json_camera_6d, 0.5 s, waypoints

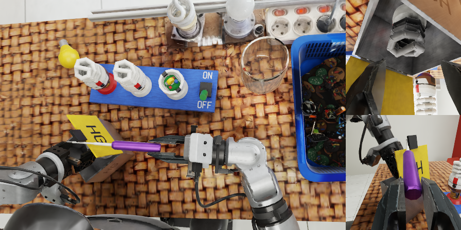R -35 62 677, -99 -6 11, 8 -99 15, 18. L -198 75 783, 41 -28 87, -90 -27 34, 60. Camera 853, -18 -15 -97
{"right": {"position": [-0.035, 0.062, 0.677], "rotation": [-0.100, -0.160, -0.982, 0.077, -0.985, 0.153], "gripper": 0.018}, "left": {"position": [-0.198, 0.075, 0.783], "rotation": [-0.140, 0.923, 0.358, -0.903, -0.267, 0.338], "gripper": 0.060}}

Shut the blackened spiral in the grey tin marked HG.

{"right": {"position": [-0.035, 0.062, 0.677], "rotation": [-0.101, -0.160, -0.982, 0.078, -0.985, 0.153], "gripper": 0.003}, "left": {"position": [-0.298, 0.000, 0.784], "rotation": [-0.162, 0.928, 0.336, -0.898, -0.280, 0.340], "gripper": 0.059}}
